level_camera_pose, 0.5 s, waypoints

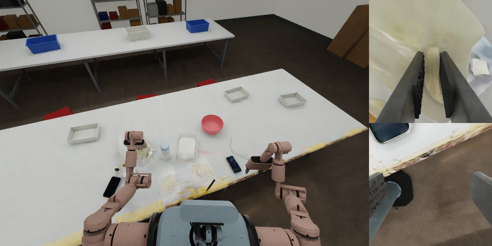R 507 1072 460, 0 100 -1, 100 0 -5, 82. L -347 1123 680, 1 96 30, 100 0 -1, 14. Camera 1206, 1 76 65, 100 -2 0
R627768365500600499600500495082 L413781420501596530600500499014

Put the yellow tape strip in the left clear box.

L413782420500595530600500498034
